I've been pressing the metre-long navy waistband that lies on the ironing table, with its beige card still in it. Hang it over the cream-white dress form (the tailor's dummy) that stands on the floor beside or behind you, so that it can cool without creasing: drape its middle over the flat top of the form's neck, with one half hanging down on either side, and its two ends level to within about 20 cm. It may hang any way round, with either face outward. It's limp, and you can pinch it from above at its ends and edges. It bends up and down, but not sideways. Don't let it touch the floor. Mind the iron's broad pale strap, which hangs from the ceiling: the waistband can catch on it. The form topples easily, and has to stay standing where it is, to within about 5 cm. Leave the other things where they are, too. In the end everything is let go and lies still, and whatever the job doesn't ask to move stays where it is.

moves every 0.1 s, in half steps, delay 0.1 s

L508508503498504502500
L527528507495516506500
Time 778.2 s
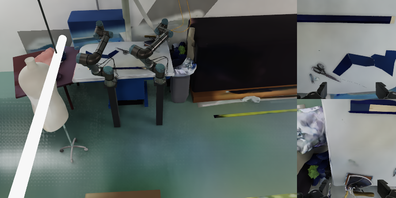C545 R537905933496588548400498495088 L356905925500589545400500499087

L561560513489536511500
L599598517482560516500
L635636514477582522500
L667668503471604527500
L687694483468620531500
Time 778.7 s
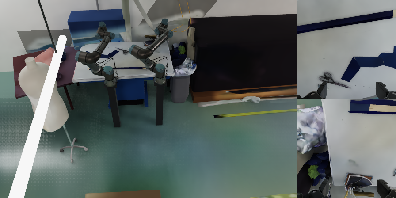C545 R537905933496588548400498495088 L368918927504592538404494526087

L649656481475596525500
L651666461473604525500
L650672441473610525500
L654688419471622527500
L619650429477598522500
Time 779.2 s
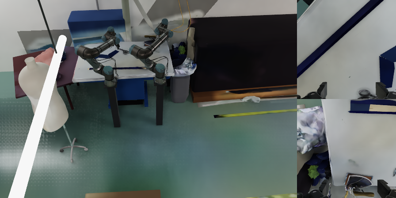C545 R537905933496588548400498495088 L393944923508598520435490575087

L610648416477600522500
L595640408478596520500
L583634405478594520500
L569620409480584516500
L549592427484566512500
